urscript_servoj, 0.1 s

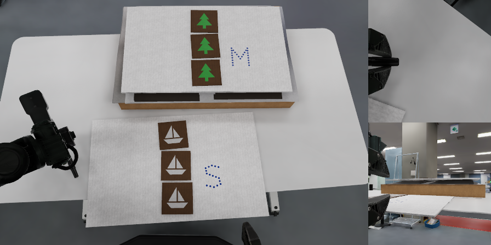R joints 46 -37 33 -102 -111 -24 56, 181 -188 53, 96 29 0, 0 0 -100, 31. L joints -66 69 -96 -116 127 -2 72, 414 347 61, 31 32 -90, 50 -86 -14, 16. Camera 168 -16 867, 36 0 -93, 1 -100 1
servoj([0.8108, -0.6458, 0.5739, -1.7723, -1.9306, -0.4153, 0.9747]) # right
rq_move(172) # right
servoj([-1.1601, 1.2079, -1.6809, -2.0240, 2.2121, -0.0289, 1.2624]) # left
rq_move(213) # left

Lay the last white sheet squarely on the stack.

rq_move(169) # right
servoj([-1.1418, 1.2428, -1.6976, -1.9962, 2.1917, -0.0119, 1.2025]) # left
rq_move(255) # left
